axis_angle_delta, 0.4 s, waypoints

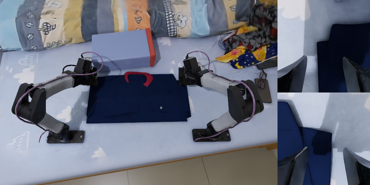R 322 -295 50, 57 0 -82, 1 -100 1, 59. L 332 290 51, 58 0 -81, -2 -100 -1, 59. Camera -209 -21 983, 44 1 -90, -1 -100 -2

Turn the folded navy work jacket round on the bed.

right position: -0.7 -0.1 -2.7; rotation: 0.12 0.99 0.03 3.8; gripper: 6.0
left position: -0.9 0.4 -2.8; rotation: -0.14 0.96 0.26 4.9; gripper: 5.9
